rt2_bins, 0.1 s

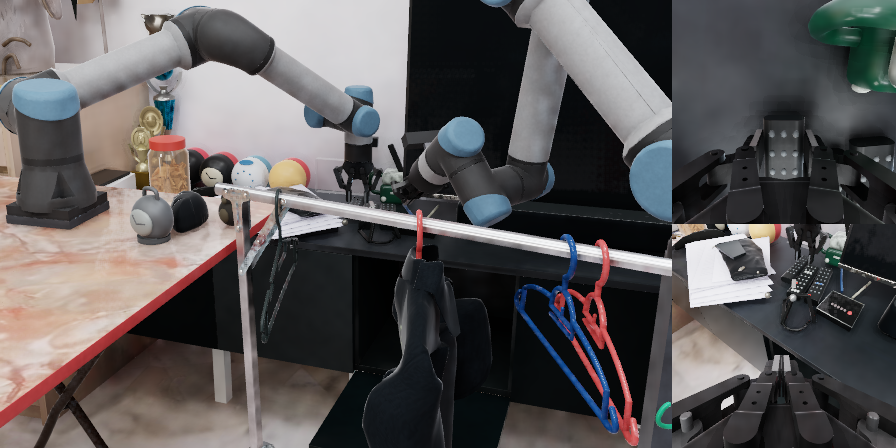R 288 -48 739, 64 45 -62, 57 -82 0, 1. L 727 173 596, 0 0 -100, 11 -99 0, 34. Camera -1286 -336 1213, 91 26 -32, 27 -96 0

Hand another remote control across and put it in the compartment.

0 128 128 128 128 128 128 254 128 128 133 128 128 128 255
